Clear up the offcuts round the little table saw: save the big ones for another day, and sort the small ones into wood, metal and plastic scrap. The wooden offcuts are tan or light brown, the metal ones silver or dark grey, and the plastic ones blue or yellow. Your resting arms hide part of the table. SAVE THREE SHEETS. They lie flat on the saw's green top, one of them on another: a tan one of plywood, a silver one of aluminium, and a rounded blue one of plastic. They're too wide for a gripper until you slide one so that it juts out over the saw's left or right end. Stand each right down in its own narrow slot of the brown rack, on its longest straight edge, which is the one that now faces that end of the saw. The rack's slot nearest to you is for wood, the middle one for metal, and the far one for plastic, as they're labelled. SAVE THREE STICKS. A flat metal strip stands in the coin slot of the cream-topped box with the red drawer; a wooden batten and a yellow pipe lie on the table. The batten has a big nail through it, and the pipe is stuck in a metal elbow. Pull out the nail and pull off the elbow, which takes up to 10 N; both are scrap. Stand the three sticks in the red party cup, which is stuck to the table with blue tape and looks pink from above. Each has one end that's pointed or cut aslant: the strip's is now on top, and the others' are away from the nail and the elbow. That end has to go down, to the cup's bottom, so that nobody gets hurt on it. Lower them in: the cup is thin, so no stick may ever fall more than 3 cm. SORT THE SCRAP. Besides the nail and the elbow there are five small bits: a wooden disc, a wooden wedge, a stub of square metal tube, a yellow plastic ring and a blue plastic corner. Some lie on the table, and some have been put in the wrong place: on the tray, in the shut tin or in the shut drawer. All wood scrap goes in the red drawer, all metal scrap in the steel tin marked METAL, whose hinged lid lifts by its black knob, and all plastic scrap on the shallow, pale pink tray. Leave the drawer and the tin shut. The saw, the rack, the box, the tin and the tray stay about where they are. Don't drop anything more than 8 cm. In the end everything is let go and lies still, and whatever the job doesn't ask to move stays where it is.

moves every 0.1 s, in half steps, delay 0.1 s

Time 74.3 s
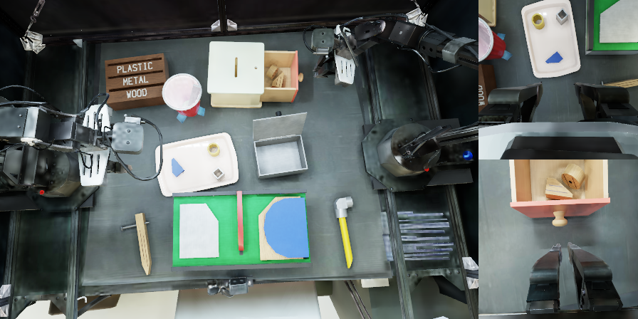C579 R550697352453588502503499600008 L439662284529596501497500600041

R501512484 L498508500
R501512484 L498508498
R501512484 L496510497
R501512484 L498508500
R501510484 L498508498
R501512484 L498508500
R501510484 L498508500
R502512482 L498508500
R502512482 L498508500
R501510484 L498508500
R501510484 L498508500
R501510484 L498508500
R501510484 L498508500
R493524482 L498508498
R488536479496496499500 L498508498
R486542479496496497500 L498508500
R486540479 L498508500
R470526486 L498508500
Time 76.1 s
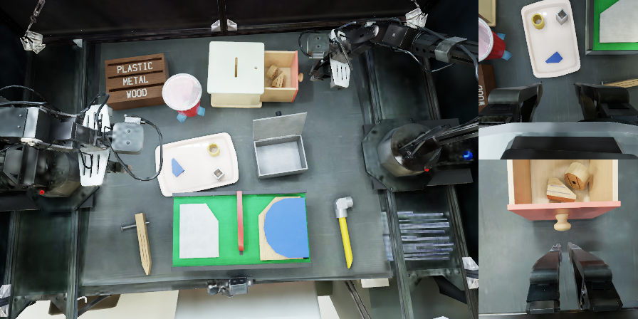C579 R548701352453588501502499600008 L439662284529596501497500600042

R453512491498498500500 L498508500
R436502493 L498508500
R430502492 L498508500
R426500493 L498508498
R424502493 L498508500
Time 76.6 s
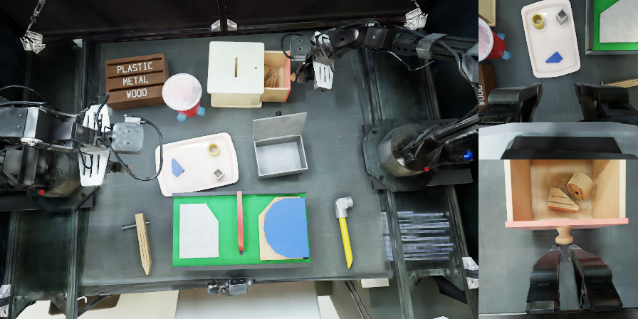C579 R537703352453588501502500600008 L439662284529596501497500600042

R426500493 L498508500
R430500494500500502500 L498508498
R453500492 L498508500
R460500494 L498506500
R461500492 L498508500
